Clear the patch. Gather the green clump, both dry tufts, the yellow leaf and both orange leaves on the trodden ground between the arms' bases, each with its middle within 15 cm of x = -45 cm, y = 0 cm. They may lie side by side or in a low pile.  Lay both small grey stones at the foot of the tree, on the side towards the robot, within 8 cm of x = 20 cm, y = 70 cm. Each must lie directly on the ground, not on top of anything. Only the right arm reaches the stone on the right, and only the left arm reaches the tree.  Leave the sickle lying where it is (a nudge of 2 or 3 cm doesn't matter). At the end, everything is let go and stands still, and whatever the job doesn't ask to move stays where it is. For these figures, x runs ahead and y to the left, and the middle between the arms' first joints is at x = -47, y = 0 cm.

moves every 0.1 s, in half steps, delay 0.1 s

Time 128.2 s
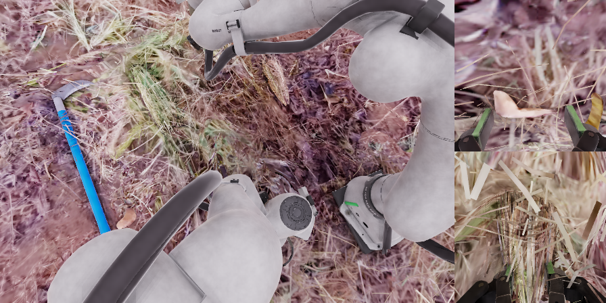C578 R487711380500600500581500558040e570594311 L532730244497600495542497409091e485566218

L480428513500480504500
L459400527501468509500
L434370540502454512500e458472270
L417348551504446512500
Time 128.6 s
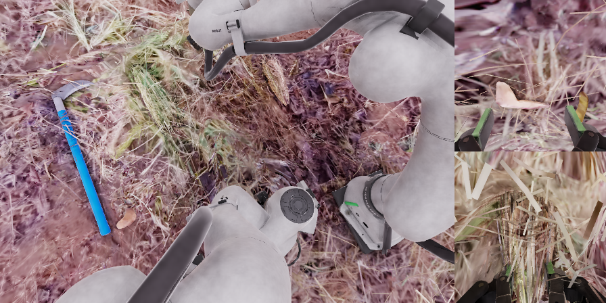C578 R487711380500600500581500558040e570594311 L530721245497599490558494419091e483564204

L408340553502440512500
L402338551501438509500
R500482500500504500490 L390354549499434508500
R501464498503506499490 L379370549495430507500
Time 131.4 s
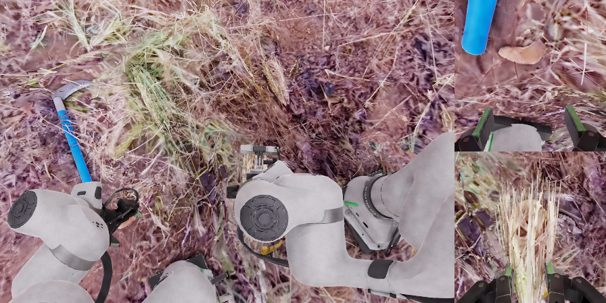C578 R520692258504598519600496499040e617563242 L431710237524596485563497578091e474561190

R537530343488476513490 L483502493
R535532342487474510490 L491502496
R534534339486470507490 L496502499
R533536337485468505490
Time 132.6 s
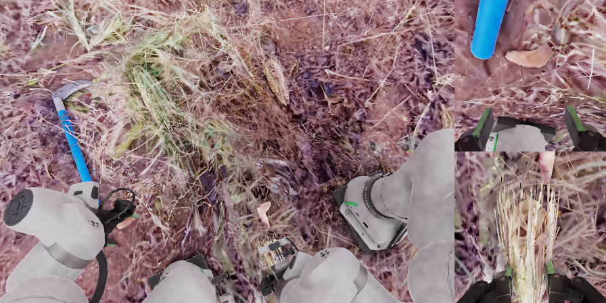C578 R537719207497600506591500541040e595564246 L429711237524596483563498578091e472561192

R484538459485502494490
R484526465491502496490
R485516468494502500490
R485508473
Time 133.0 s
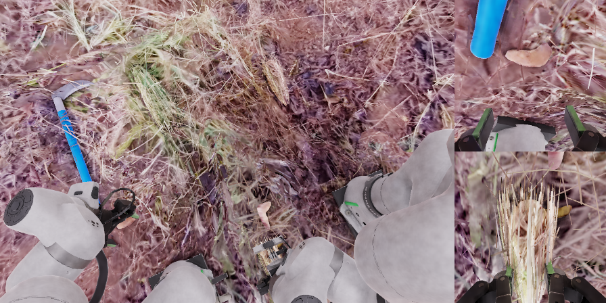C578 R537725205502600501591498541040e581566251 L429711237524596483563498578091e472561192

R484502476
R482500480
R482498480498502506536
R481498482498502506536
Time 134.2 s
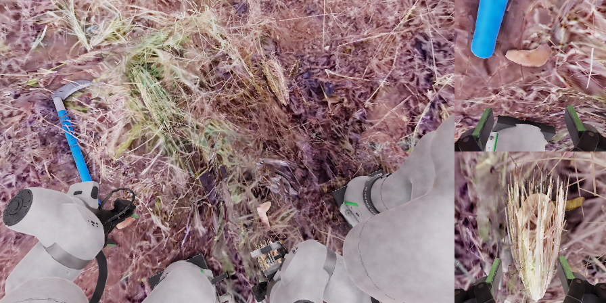C578 R535725202500600500591500540076e578568251 L429711237524596483563498578091e473561192

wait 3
R499482502 L487508510504496506500
R499464502502500501500 L477514521506492511500
R498426510505500504500 L465520529511488515492
R495394524512500509500 L461526532513486516492
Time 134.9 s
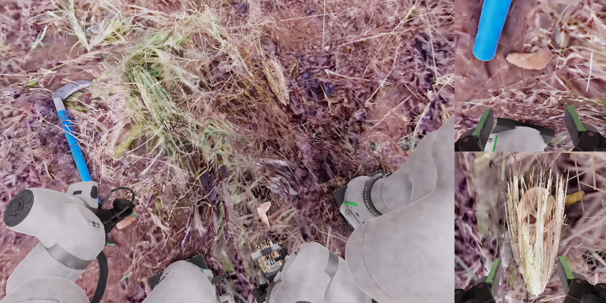C578 R535723199502600498592499539076e583566249 L427711239520597486561499580089e472561192

R484374571518498514500e771472410 L461532534513486516490
R478360614526498517500e791488418 L459534533511484515500
R470370656527498519500e763504435 L471542523507488509500
R467392680527498519500 L484548513504492506500
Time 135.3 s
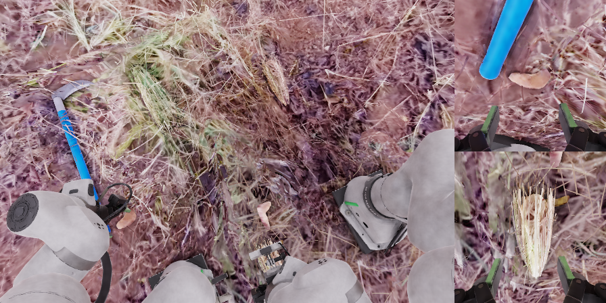C578 R532707208501600504592498538076e605563243 L422714243512599493556499583079e470561195

R474420694525500512500 L493558506
R482442695522502504500 L499566502
R489452694518502499500 L502562501
R489456694516500493500 L502558501
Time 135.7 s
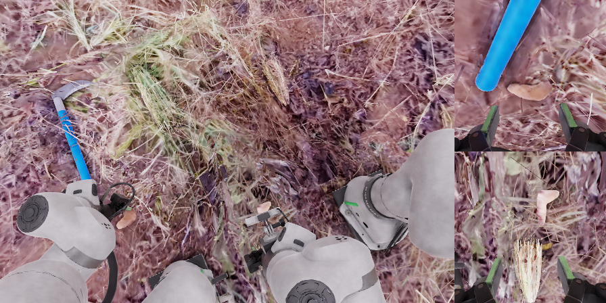C578 R526697234496599515593498537076e624564239 L422720243511599493555500584079e464561200

R496458692510500491500 L499546502
R500458689506500490500 L499536504
R507458688501500487500 L495526507
R511458683496500488500 L494518509
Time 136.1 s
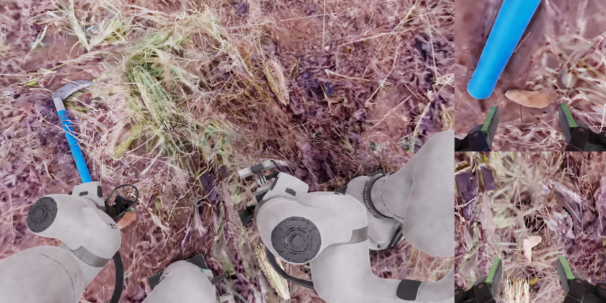C578 R524691262500598519593493535076e625565238 L423724242511599493554500584079e459562205

R514462680491500490500 L493514508
R515466678486500492500 L492512510
R520474676483500493500 L492512510
R523484675480498496500 L492512510
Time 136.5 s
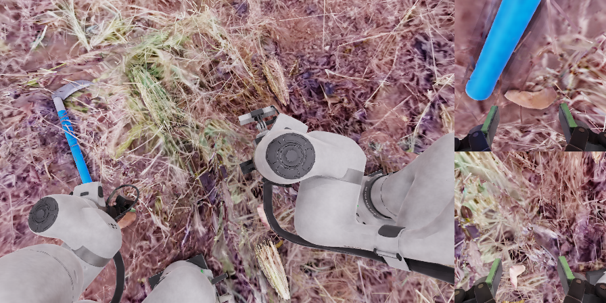C578 R527685289503599515594493533076e622564241 L423725242511599493554500584079e458562206

R525492674479498498500 L494512509
R528496673478498500500 L496510505
R532498674482498501500 L497506501
R533498675484498502500
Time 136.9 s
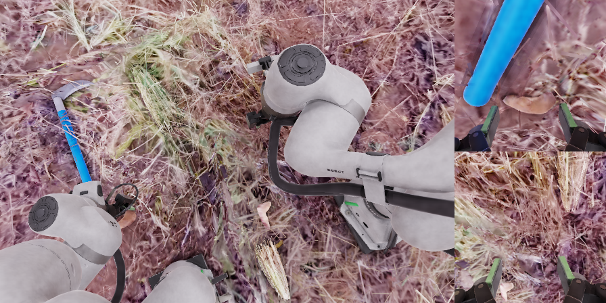C578 R531683315501600506595497532076e615562249 L422726243511599493553499584079e456563208

R533502660488498502500
R533506644491498501500
R527516614493496497500 L500496500
R522522591494496498500 L501496498
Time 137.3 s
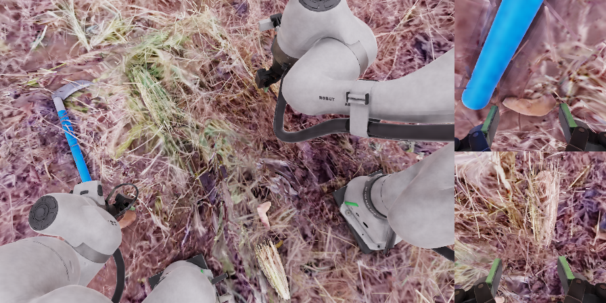C578 R537683338499600502595501531076e609561259 L422727243512599493554499584079e455563209

R514524562497494497500 L501496498
R509522542496494499500 L501496498
R502514527 L501496498
R500508517 L501496498
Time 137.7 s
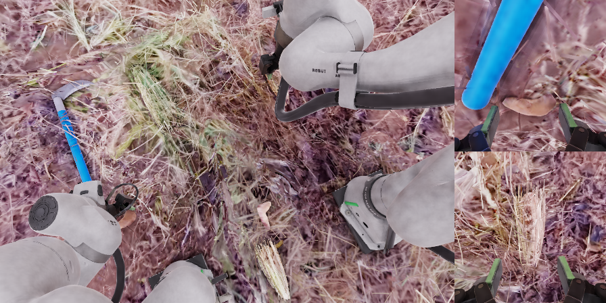C578 R539686345501600500595500531076e604561265 L422727243512599493554499584079e455563209

R497502512 L501496498
R499500508 L501496498
R499500508 L501496498
R501500507
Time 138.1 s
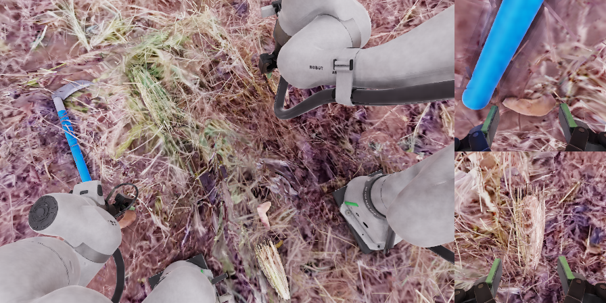C578 R539687346501600499595500532076e603561266 L422726244511599494554499584079e455563209

R500500506 L501498496
R499500504 L501500496
hold
R496502499
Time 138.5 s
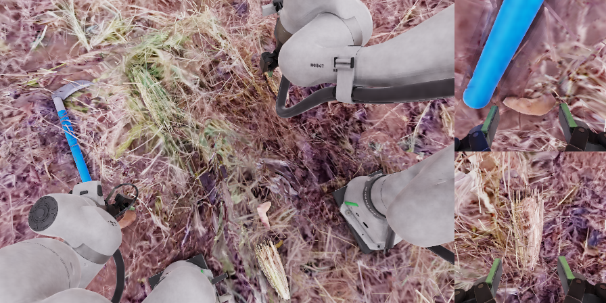C578 R540686347500600500594500533076e603561266 L422726243511599494554499584079e456563208

R494502498
R497502497
R497500497
hold
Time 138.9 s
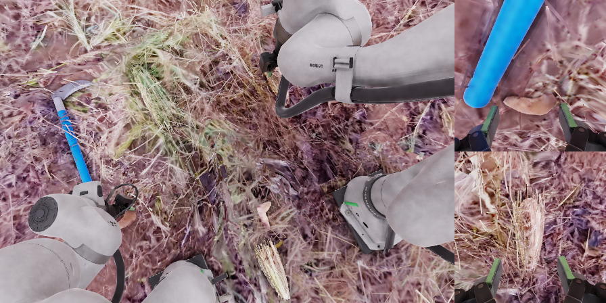C578 R539687347500600500594500533076e603561266 L422726243511599494554499584079e456563208

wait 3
L502502501
L502504501
L502508501
L500512500
L500516500
L500520500
L500522500
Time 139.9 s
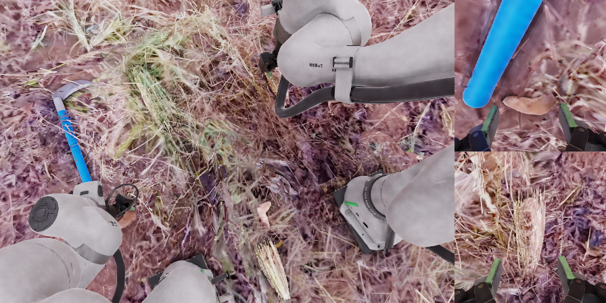C578 R539687347500600499594500533076e603561266 L422726243511599494554499584079e456563208

L499522502
L499518502
L499516504
L497512503
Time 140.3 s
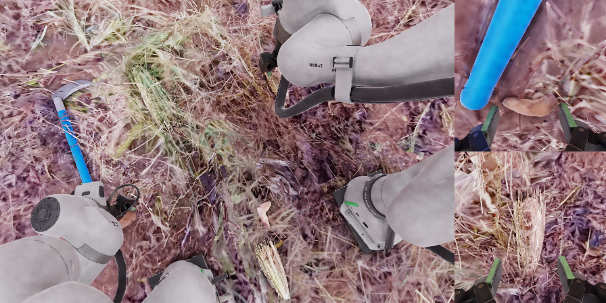C578 R539687347500600499594500533076e603561266 L423728243511599493554499584079e454563210

L496512505
L496512505498498499485
L499510504498498499485
L499508504498498499487
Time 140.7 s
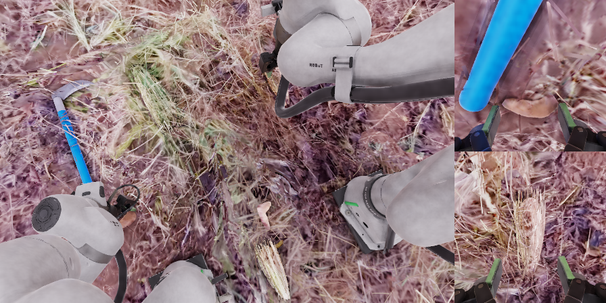C578 R539687347500600499594500533076e603561266 L423728243512599493554499584067e454563210

L497506503
L497506503
L497506501
L497506503
L497506501
L497506501
L497506501
L497506501
L497506501
L497506501
L497502501
L497498503
L497486503
L497474501
L497460503
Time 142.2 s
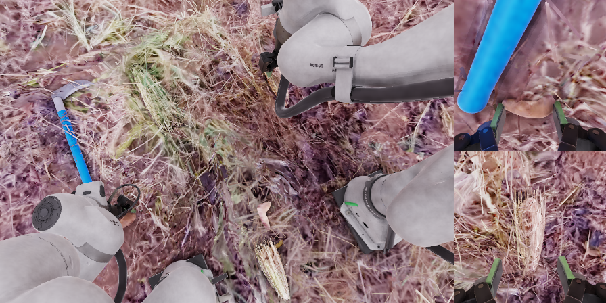C578 R539687347500600500594500533076e603561266 L423728243512599493554499584064e454563210

L497446501
L498450499
L500458496
L503470493
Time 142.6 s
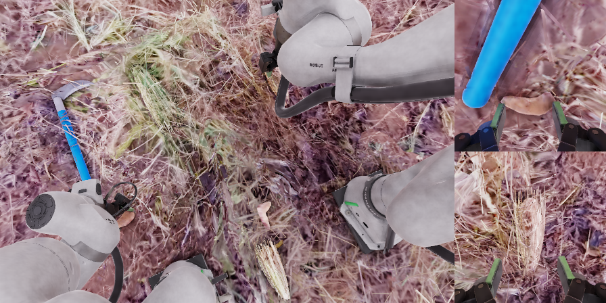C578 R539687347500600500594500533076e603561266 L422724245512599494554499584064e457562207

L504480489
L507484488
L507486488
L504486489
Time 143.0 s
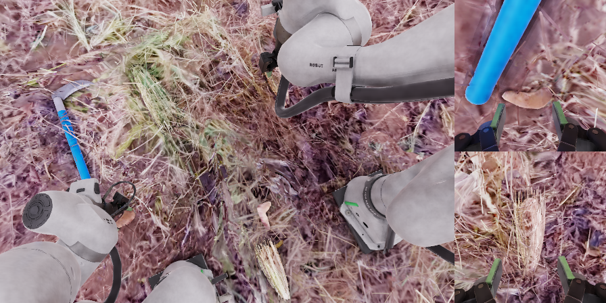C578 R539687347500600500594500533076e603561266 L422723244512599493554499584064e459562205

L503488493
L500492496
L499496497
hold
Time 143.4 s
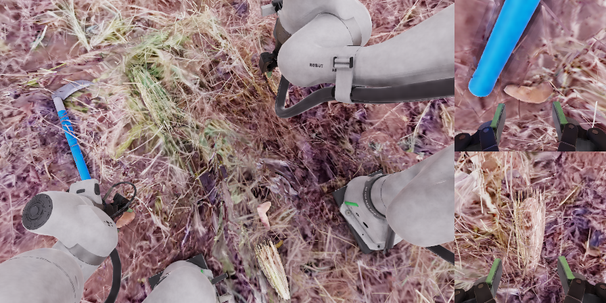C578 R539687346500600499594500533076e603561266 L422721244512599493553500584064e461561203

hold
L498504499
L498504499
L498504499
L498504499
L499504502
L499504502
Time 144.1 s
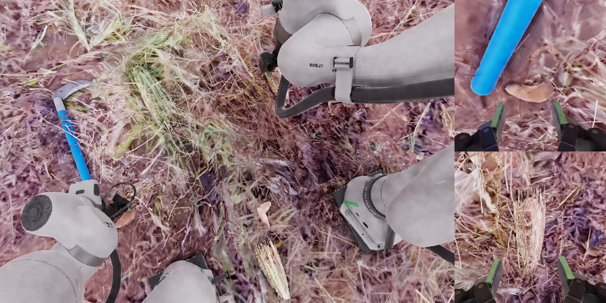C578 R539687346500600499594500533076e603561266 L422721243511599493553500585064e462561203

L499504502
L499510502500504500514
L499514504500508500514
L496524505501512503512
L492532510500516504500
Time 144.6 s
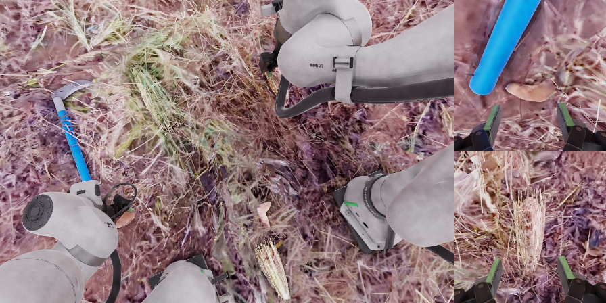C578 R539687346500600499594500533076e603561266 L423722243512599492554500584078e460562204

L492534510502516505500
L494532510501516503500
L494526510501510503500
L493518512502508501500
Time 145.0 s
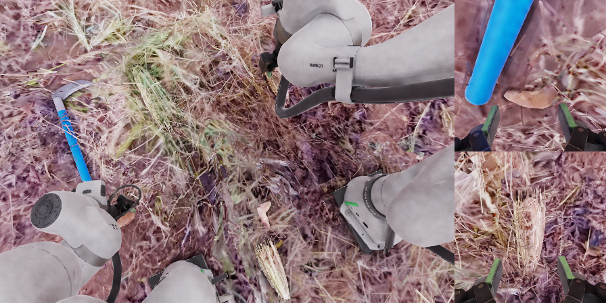C578 R539687346500600499594500533076e603561266 L423726243510599491560502580078e457562207

L493514512
L493514512
L494514510
L494516510
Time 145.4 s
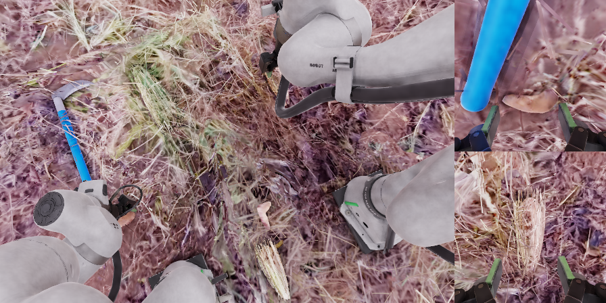C578 R539687346500600499594500533076e603561266 L422728243510599490560502580078e454563210

L494514509
L493514508
L492510510
L492508510
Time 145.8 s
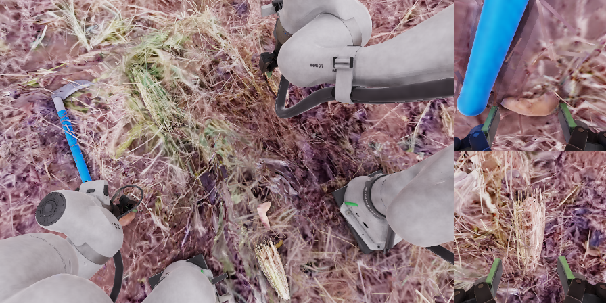C578 R539687346500600499594500533076e603561266 L423729243510599490561502580078e452564211

L492504510
L492504510
L493502508503502503486
L493502508503502503486
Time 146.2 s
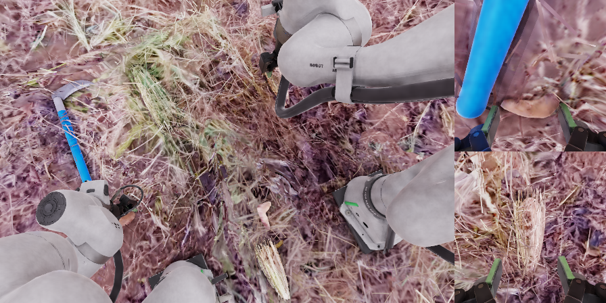C578 R539687346500600499594500533076e603561266 L422730243510599491561502579076e452564212

L495502507504502501488
L497504503
L497504503
L499504502
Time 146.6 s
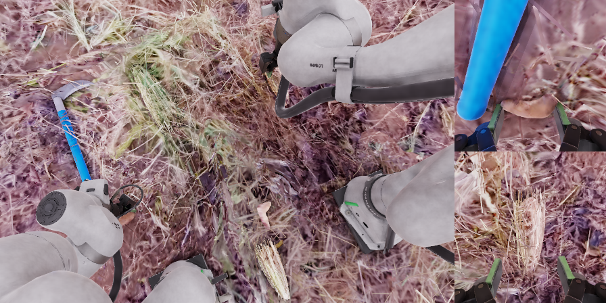C578 R539687346500600499594500533076e603561266 L422729244509599491562501579068e452564212

L499504502
L499504502
L499504502
L500504500
L500504500
L502504501
L502504501
L502504501
L502504501
L502504501
L502504501
L502504501
L502504501
L502504501
L502504501
L502504501
L502504501
L502504501500500500514
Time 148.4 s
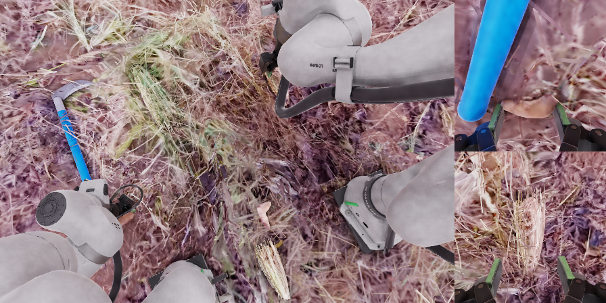C578 R539687346500600499594500533076e603561266 L421729244509599492562501579068e452564212

L502504501500500500506
L502504501500500500506
hold
L500500500
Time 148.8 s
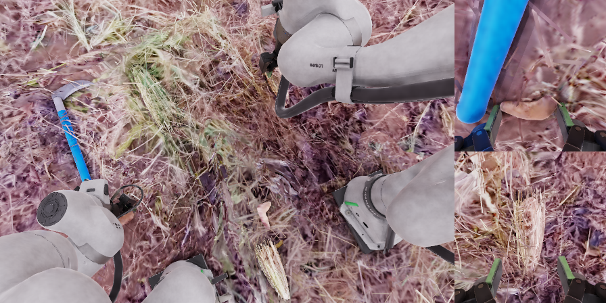C578 R539687346500600499594500533076e603561266 L421730244508599492562501579074e451564212

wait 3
L500498500
L500496500
L499496502
L497496503
L497496503
L497496503
L497496501
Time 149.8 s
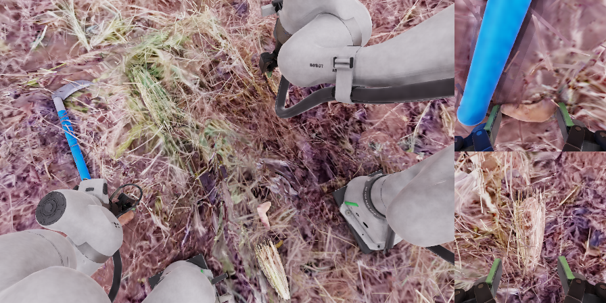C578 R539687346500600499594500533076e603561266 L420730245508599492562501579074e451564213

L500496500
L501496498
L501496498
L501496498
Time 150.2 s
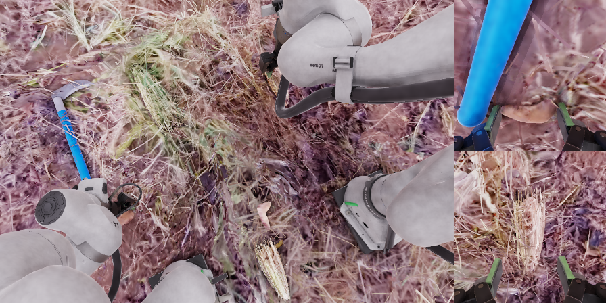C578 R539687346500600499594500533076e603561266 L420730245508599492562501579074e451564213

L501496498
L501496498
L501496498
L501496498
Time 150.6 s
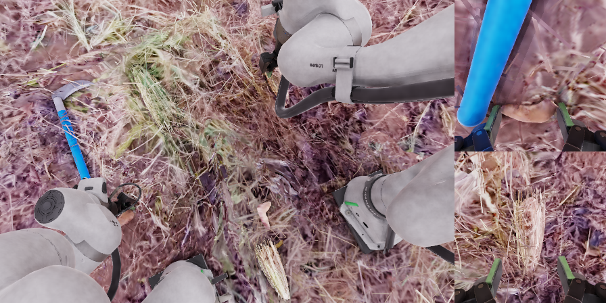C578 R539687346500600499594500533076e603561266 L420730245509599492562501579074e451564213

hold
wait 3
L500496500502500501490
L500496500502500501490
L501498498502500501492
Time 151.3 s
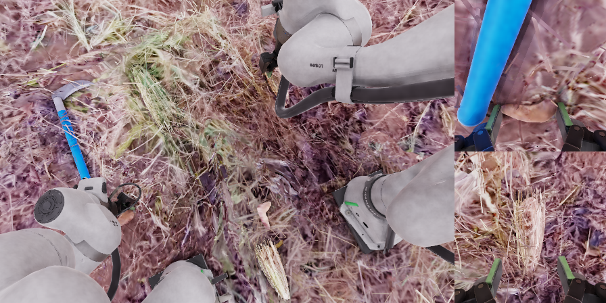C578 R539687346500600499594500533076e603561266 L420729245508599492562501578067e451564212

L502502494
L502502494
L502502494
L502502494
L502504494
L501504496
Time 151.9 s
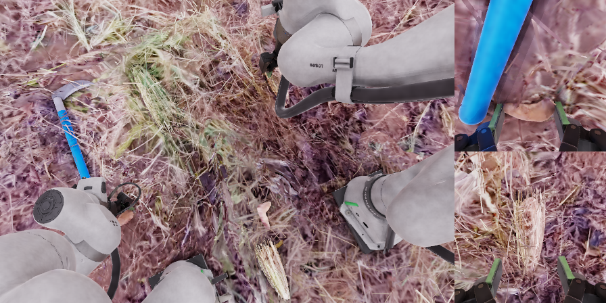C578 R539687346500600499594500533076e603561266 L420729245508599492561501579067e452564212

L501504496
L503502497
L503500497
L503498497
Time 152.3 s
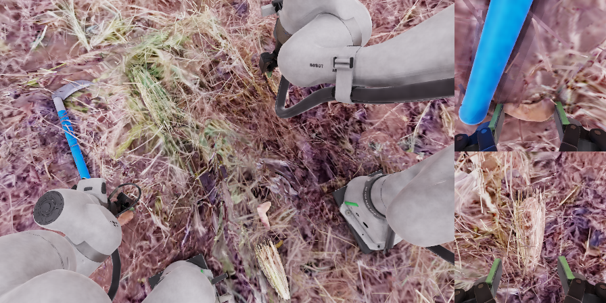C578 R539687346500600499594500533076e603561266 L420729245508599493562501579067e452564212

L503496499
L503492499
L503488499
L502478501
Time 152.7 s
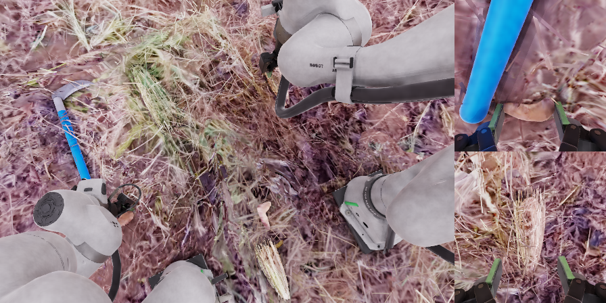C578 R539687346500600499594500533076e603561266 L420729245508599493562501579067e453564211

L501468503
L498458506
L496448509
L496456511
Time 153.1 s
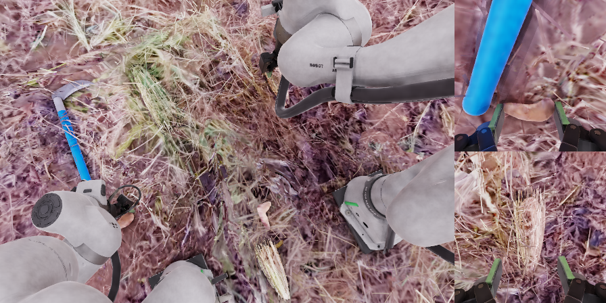C578 R539687346500600499594500533076e603561266 L421726244509599492561501579067e455563208

L496466511
L496478509
L499484508
L498488510
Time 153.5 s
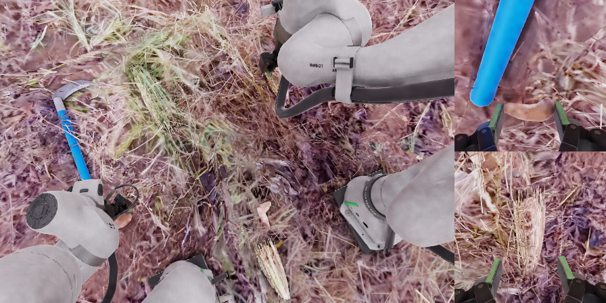C578 R539687346500600499594500533076e603561266 L421723244509599493561501579067e459562205

L498490510
L498492510
L498496510
L499498508
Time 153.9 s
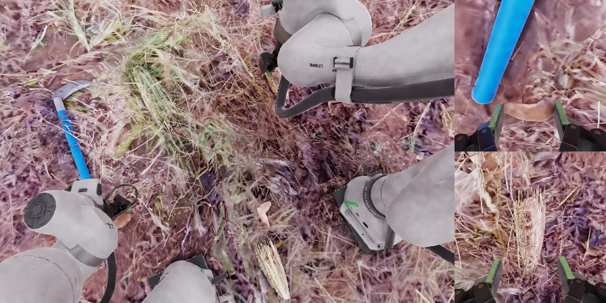C578 R539687346500600499594500533076e603561266 L420722244508599493561501579067e460561204

L501500507
L502502505
L503502503
hold
